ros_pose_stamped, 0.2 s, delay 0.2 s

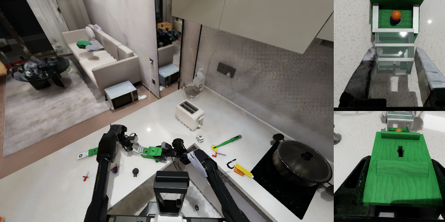R 424 100 62, 14 95 -27, 99 -14 1, 66. L 444 227 56, -9 -73 -68, -99 12 0, 44. Camera -50 2 966, 70 3 -72, 4 -100 0
right_pose: {position: {x: 0.4237, y: 0.1004, z: 0.0620}, orientation: {x: -0.601, y: -0.523, z: -0.459, w: 0.394}}
right_gripper: {position: 0.0660}
left_pose: {position: {x: 0.4437, y: 0.2273, z: 0.0563}, orientation: {x: 0.607, y: -0.687, z: 0.264, w: 0.301}}
left_gripper: {position: 0.0439}

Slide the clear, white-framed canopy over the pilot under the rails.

right_pose: {position: {x: 0.4243, y: 0.0998, z: 0.0620}, orientation: {x: -0.601, y: -0.523, z: -0.459, w: 0.393}}
right_gripper: {position: 0.0526}
left_pose: {position: {x: 0.4405, y: 0.2150, z: 0.0544}, orientation: {x: 0.599, y: -0.688, z: 0.261, w: 0.314}}
left_gripper: {position: 0.0299}
